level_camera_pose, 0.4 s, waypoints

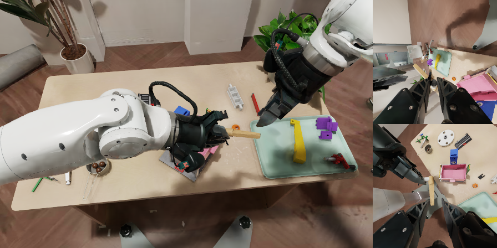R 172 440 291, -40 90 -15, 44 33 83, 26. L 84 488 272, 75 62 22, -61 78 -14, 13. Camera 816, 0 85 53, 100 0 0
R543610323460590485544533583026 L521622318575562522439578486013

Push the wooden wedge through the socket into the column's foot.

R539612326461591486542531586026 L503622319574563523445576466000
